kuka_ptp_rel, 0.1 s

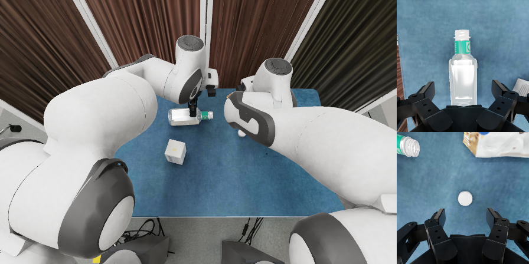R joints 19 17 -11 -123 6 140 -64, 562 -169 119, 0 1 -100, 38 -92 -1, 62. L joints -10 27 -9 -105 6 132 16, 614 55 128, 0 1 -100, -99 -13 -1, 85. Camera 190 7 873, 38 2 -92, 7 -100 1

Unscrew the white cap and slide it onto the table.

R: PTP_REL {A1 -0.02, A2 0.04, A3 0.00, A4 -0.09, A5 0.04, A6 0.12, A7 -0.07}
R: GRIP(62.3)
L: PTP_REL {A1 0.01, A2 0.11, A3 0.01, A4 0.03, A5 0.03, A6 0.07, A7 0.00}
L: GRIP(84.5)
